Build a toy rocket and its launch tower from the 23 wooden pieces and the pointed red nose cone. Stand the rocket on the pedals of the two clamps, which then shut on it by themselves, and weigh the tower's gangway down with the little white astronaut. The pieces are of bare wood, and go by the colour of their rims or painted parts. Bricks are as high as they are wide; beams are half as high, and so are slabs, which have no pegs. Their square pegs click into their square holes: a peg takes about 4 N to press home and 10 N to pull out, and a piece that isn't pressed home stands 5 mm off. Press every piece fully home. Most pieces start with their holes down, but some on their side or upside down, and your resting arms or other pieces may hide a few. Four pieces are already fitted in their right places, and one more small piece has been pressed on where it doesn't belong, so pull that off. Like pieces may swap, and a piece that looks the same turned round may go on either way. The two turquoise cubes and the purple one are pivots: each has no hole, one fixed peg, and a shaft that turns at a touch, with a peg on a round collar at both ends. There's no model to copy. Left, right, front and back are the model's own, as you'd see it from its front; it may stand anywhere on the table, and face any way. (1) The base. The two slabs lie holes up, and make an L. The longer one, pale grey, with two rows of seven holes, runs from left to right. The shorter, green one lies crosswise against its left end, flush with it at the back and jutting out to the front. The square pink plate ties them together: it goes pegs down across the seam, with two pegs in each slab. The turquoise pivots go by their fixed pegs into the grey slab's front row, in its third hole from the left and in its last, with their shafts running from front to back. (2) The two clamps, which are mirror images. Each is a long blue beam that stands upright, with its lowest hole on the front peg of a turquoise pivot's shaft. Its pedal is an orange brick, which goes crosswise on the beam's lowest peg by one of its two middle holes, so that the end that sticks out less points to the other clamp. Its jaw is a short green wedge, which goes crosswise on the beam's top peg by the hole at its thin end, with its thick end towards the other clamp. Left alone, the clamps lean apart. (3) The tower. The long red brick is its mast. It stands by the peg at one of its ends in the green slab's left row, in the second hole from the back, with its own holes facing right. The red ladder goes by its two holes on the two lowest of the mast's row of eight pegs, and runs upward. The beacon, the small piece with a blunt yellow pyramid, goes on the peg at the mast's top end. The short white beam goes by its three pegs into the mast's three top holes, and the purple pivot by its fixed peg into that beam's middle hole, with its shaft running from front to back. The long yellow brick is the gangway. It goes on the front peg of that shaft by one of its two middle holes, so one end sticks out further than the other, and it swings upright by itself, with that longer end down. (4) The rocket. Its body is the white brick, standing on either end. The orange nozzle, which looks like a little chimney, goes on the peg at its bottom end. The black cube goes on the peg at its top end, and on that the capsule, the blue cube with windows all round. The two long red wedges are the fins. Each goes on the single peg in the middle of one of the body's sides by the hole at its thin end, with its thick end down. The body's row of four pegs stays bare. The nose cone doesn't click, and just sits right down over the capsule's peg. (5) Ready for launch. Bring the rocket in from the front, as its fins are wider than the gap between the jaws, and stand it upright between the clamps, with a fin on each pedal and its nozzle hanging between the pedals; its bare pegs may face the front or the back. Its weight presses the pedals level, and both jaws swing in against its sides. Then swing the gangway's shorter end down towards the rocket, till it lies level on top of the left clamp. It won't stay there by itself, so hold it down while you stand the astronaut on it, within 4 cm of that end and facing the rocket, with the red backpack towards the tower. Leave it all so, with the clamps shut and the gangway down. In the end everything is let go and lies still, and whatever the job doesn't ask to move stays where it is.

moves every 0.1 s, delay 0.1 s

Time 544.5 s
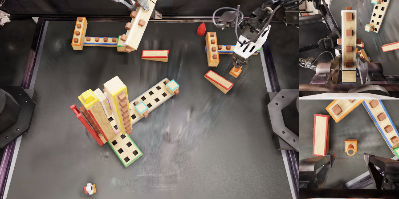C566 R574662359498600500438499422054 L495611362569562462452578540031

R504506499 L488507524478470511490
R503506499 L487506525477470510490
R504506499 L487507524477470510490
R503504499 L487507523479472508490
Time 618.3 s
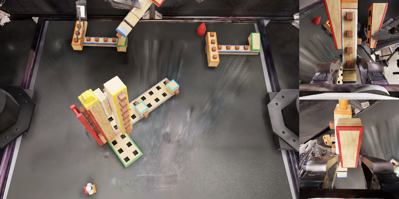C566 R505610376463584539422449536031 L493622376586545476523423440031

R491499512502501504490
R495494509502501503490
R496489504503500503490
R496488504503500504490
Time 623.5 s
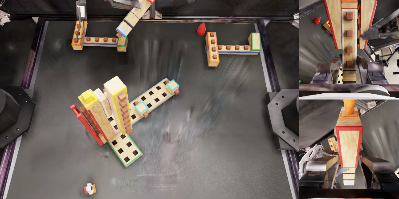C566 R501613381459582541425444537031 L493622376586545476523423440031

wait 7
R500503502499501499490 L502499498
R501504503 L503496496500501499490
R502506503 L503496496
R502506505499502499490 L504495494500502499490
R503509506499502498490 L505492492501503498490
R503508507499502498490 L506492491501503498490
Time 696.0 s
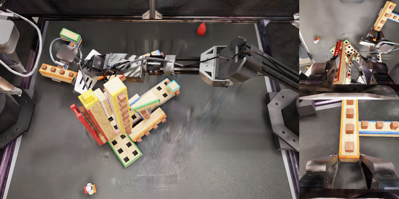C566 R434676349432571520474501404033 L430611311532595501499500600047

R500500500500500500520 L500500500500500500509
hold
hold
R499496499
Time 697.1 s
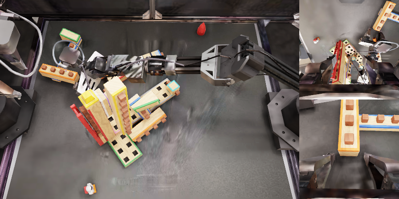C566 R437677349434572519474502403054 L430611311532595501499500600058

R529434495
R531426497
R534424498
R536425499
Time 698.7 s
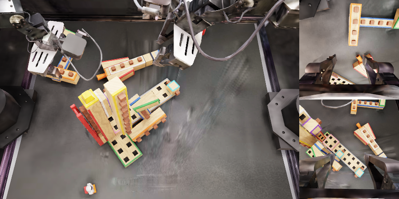C566 R505608328444582511483502402054 L435649345506600505524493597058

R573500474499494489500 L479533515496503505500
R574504476498494488500 L481527509496502504500
R574509478498494488500 L486517502497501503500
R574513480499494488500 L491509499
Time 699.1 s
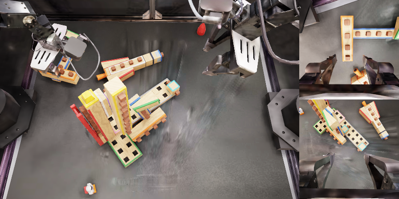C566 R531605320452588507489502401054 L429660351501600502528498596058

R569516481499493488500 L494505496
R565518484499494488500 L494504496
R554519488499495489500 L495503496
R547519490499495490500 L494504496
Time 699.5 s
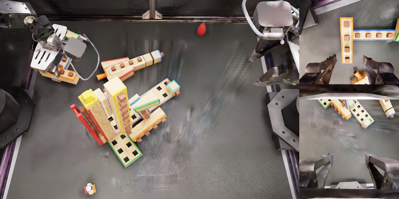C566 R555606314460592503495501400054 L429661351500600502529498596058

R535518492499496491500 L496502497
R527517494500497491500 L498501498
R514514495500497493500
R506512497500498494500
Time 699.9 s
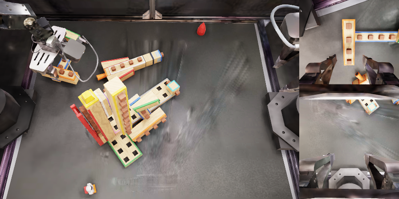C566 R568609312464593500499500400054 L428661351499600501529499596058

R501511498500499494500
R499510499500500495500
R499510499501500495500
R499510499501500495500
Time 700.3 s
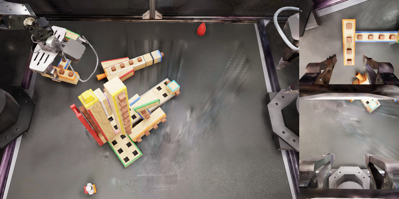C566 R569609311465594500500500400054 L428661351499600501529500596058

R499508498500499495500
R499505499
R499503500
hold
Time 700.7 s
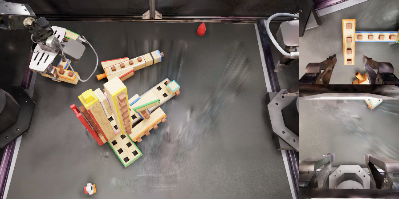C566 R569611311469595500501500400054 L428661351499600501528500596058

hold
hold
hold
hold
hold
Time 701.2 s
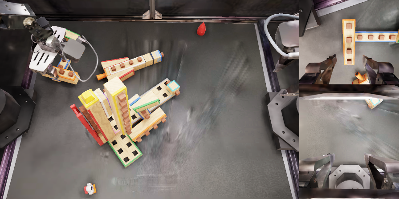C566 R569611311469595500501500400054 L428661351499600501528500596058

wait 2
L500510500
L500520500
L500519499
L500518500
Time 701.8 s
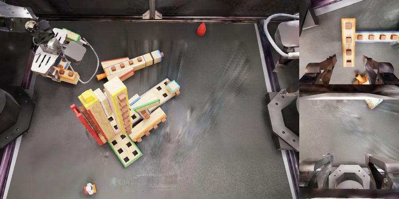C566 R569611311469595500501500400054 L428664351500600501529499596058

L499519499
L498519499
L498517500
L497514499
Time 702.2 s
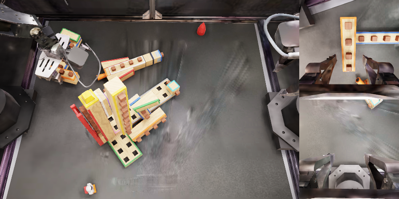C566 R569611311469595500501500400054 L428670351500600501529499596058

L498512500
L499511499
L498511499
L498511499
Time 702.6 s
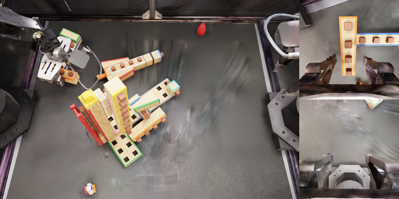C566 R569611311469595500501500400054 L428674351500600501529499596058

L498510499
L498507499
L498504500
L497503498
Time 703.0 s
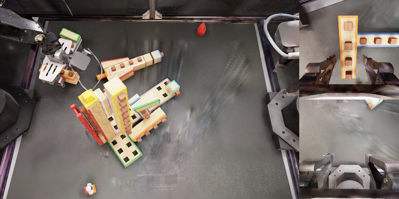C566 R569611311469595500501500400054 L428676351500600501529499596058

L497503499
L498503498
L498503499
L498502499
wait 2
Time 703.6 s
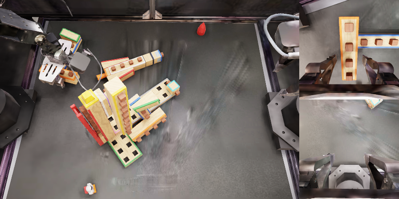C566 R569611311469595500501500400054 L428676351500600501528499596058

hold
L500500500500500500460
L501500500500500500460
L500500500499500500460
L500500500500500500471
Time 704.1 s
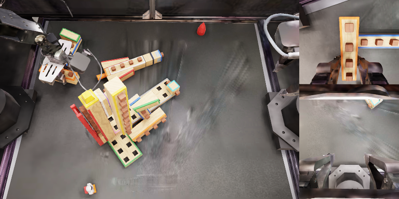C566 R569611311469595500501500400054 L428676351500600501528500596030

L500500500500500500471
L500500500500500500470
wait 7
R492493503503497503506 L503488501
R484487507506494505506 L505476501499500499490
R470475513510490509500 L519459502497502496490
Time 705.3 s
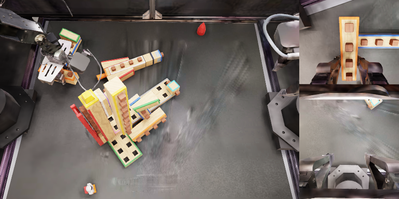C566 R567611312468595502504503400059 L427674350498600499528502596031

R461466516513488512500 L531448503496504493490
R453458521517486514500 L548444501493508489490
R448452524520484515500 L560443497491511486490
R446448526522484515500 L566442492489514483490
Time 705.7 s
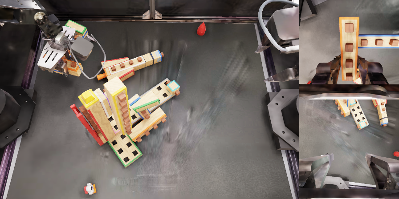C566 R554601317457590510519520404059 L437660350505599491534507594031

R446446526523484515500 L566442488488516482490
R444448524523485513500 L563439484488517481490
R442449524524487512500 L561436482489518480490
R442464518518491510500 L556433478490520479490
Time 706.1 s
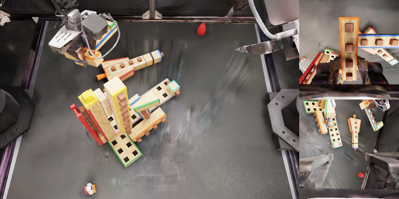C566 R535586326442578523535549420059 L458641346520594474553512584031

R442479513513494508500 L552430475490522478490
R449492508507497506500 L546426471490525476490
R456499504503499504500 L542425469491526475490
R467500502501500504500 L534425468492526475490
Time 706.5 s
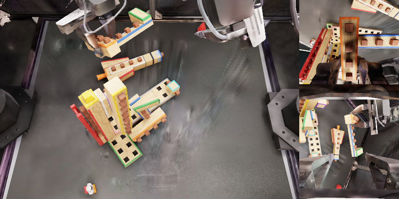C566 R516582330436571529538562431059 L474620338532583455576506565031

R475499501500500504500 L527427468493526476490
R487494501500501504500 L518433471495524478490
R494490501499501504500 L512441472496521480490
R499489501499501504500 L508452478498517483490
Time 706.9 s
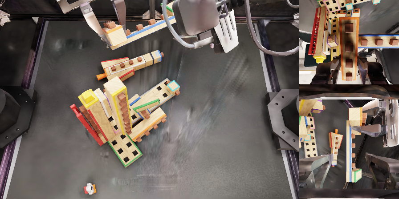C566 R508585330435571529538563432059 L482599329535570438591490541031

R500488500499501504500 L505460480498514486490
R500488501500501504500 L502472486499509490490
R500489501499501503500 L501483491500505494490
R501490500 L500488493500502495490
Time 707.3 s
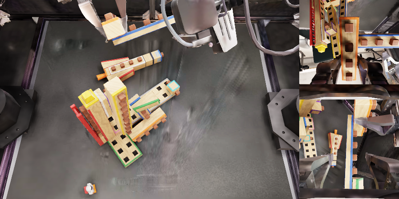C566 R507585330435570529537563432059 L483590324534565432594481529031

R501494500 L501488494500502496490
R502496501 L500488494500502496490
R502496500 L500489494500502496490
R502498500 L500491495500501497490
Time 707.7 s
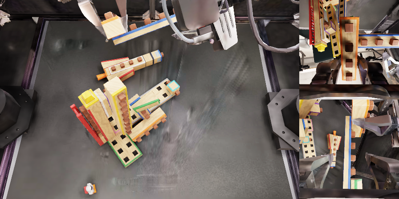C566 R507583330434569529536563431059 L484589324534564431594479528031

R501497500 L500492496
R501498500 L499494497
R501498501 L499496499
L499498500
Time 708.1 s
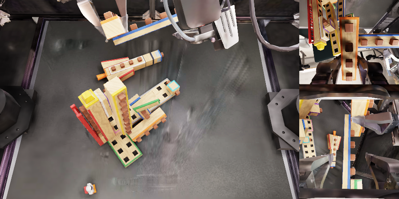C566 R507583330434569529536563431059 L484588323535563431594478527031

hold
hold
hold
hold
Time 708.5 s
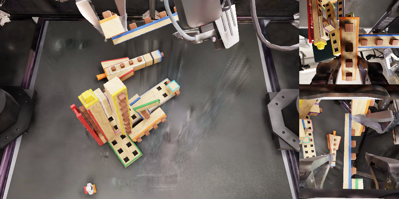C566 R507583330434569529536563431059 L483587323535563431594477527031

hold
R493506502500499501500
R486512505
R488512506
R487520507
R486523506501499497500
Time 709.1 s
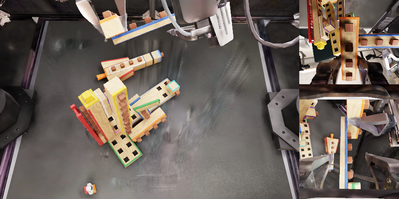C566 R504583332431567528533564431059 L483587323535563431594477527031

R487525506501499497500
R489523505501500497500
R491521505501500497500
R492520504500500497500
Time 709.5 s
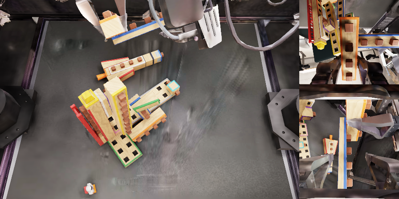C566 R501585333431566528534565431059 L483587323535563431594477527031

R492520504500500497500
R492520505500500497500
R493519504500500497500
R494518503500500497500
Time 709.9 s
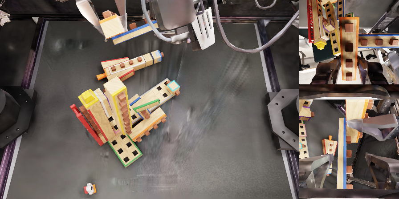C566 R499587334430566528533565431059 L483587323535563431594477527031

R496517502500500496500
R498515502500500496500
R499513502500500497500
R498512501
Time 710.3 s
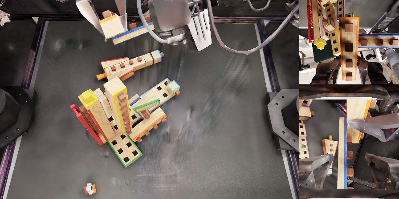C566 R498589334431566528534564431059 L483587323535563431594477527031

R499512502
R499511501
R500507500
R500503500
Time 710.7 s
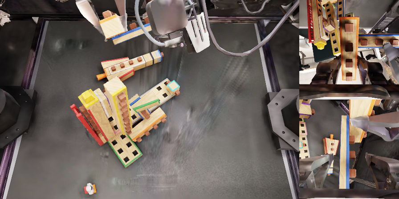C566 R498592335432568528535564431059 L483587323535563431594477527031

hold
hold
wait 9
R500500500500500500460
R500500500500500500460
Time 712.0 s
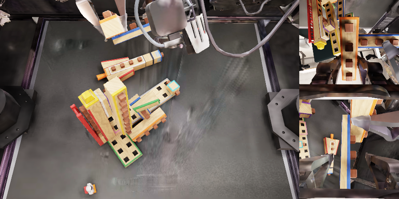C566 R498592335432568528535564431053 L483587323535563431594477527031

R499500499500500500460
R500500500500500500474
R500500500500500500475
R500500500500500500475
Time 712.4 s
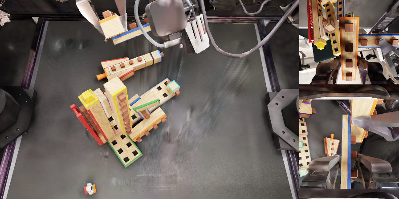C566 R498592335432568528535564431027 L483587323535563431594477527031

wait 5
L500500500500500500524
L500500500501500500524
L500501501500500500520
hold
hold
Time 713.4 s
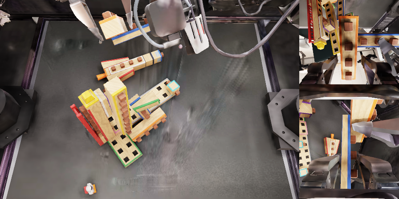C566 R498592335433568528535563431027 L483587323535563431594477527053

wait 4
R500498500 L496493506
L493487514
L489480523
L488479528
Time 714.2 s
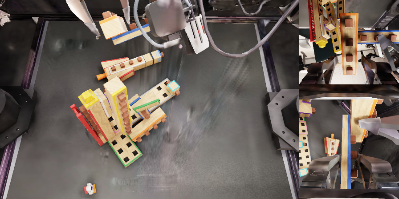C566 R498592335433568528535563431027 L482584324535563431594476526053

R500498500 L490483525
L492486521
R502506499495503500490 L496493512
R504513500490506499490 L499498507
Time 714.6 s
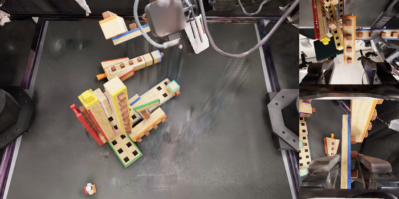C566 R498592335433568528535563431027 L478578332535563431594476526053

R508523500482511498490 L501501504
R511529501477515497490 L501501504
R514535499471520496490 L501501504
R515539497469522495490 L501501503
